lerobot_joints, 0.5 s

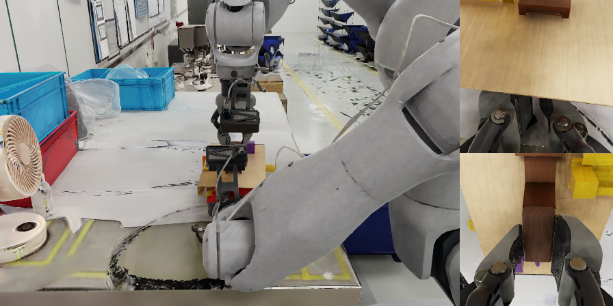R joints 46 -100 -48 -74 40 -28 59, 422 25 100, 0 -1 -100, 100 -9 0, 23. L joints -4 -47 42 -74 41 -37 53, 429 113 28, 4 -97 -23, -100 -5 1, 0. Camera 447 791 400, -2 -93 -38, -100 2 0
{"right_j1.pos": 45.6, "right_j2.pos": -99.6, "right_j3.pos": -48.3, "right_j4.pos": -74.2, "right_j5.pos": 40.5, "right_j6.pos": -28.4, "right_j7.pos": 59.1, "right_grip.pos": 19, "left_j1.pos": -4.0, "left_j2.pos": -46.6, "left_j3.pos": 42.3, "left_j4.pos": -73.8, "left_j5.pos": 40.7, "left_j6.pos": -37.3, "left_j7.pos": 52.8, "left_grip.pos": 0}

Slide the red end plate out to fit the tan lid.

{"right_j1.pos": 45.2, "right_j2.pos": -99.3, "right_j3.pos": -47.8, "right_j4.pos": -73.9, "right_j5.pos": 40.3, "right_j6.pos": -28.2, "right_j7.pos": 59.2, "right_grip.pos": 0, "left_j1.pos": -4.1, "left_j2.pos": -46.4, "left_j3.pos": 42.4, "left_j4.pos": -73.7, "left_j5.pos": 40.9, "left_j6.pos": -37.4, "left_j7.pos": 53.0, "left_grip.pos": 0}
